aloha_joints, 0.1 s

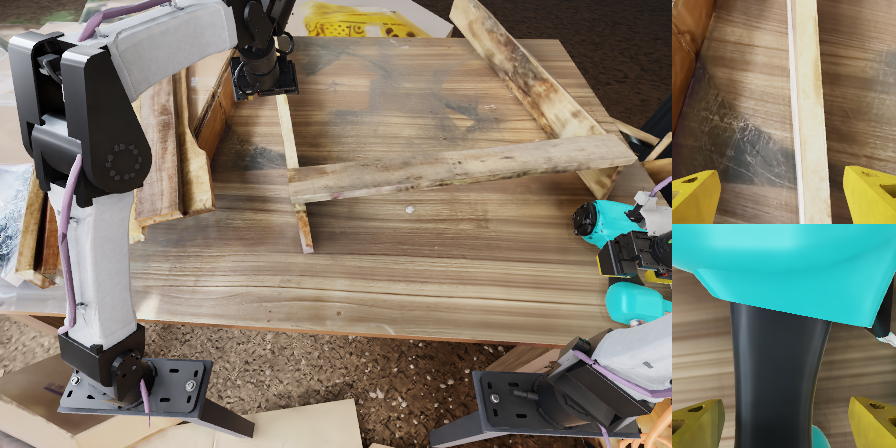R joints -45 89 49 -43 -5 -37, 202 -491 42, 15 -2 -99, -13 -99 0, 64. L joints -22 123 116 -52 -20 -29, 515 162 180, 58 14 -80, 22 -97 -1, 64. Camera -91 -9 565, 59 4 -81, 4 -100 -2
[-0.386, 2.149, 2.029, -0.907, -0.358, -0.508, 0.68, -0.784, 1.552, 0.856, -0.751, -0.087, -0.651, 0.68]

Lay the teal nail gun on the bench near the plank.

[-0.386, 2.149, 2.029, -0.907, -0.358, -0.508, 0.68, -0.774, 1.574, 0.861, -0.741, -0.105, -0.657, 0.68]
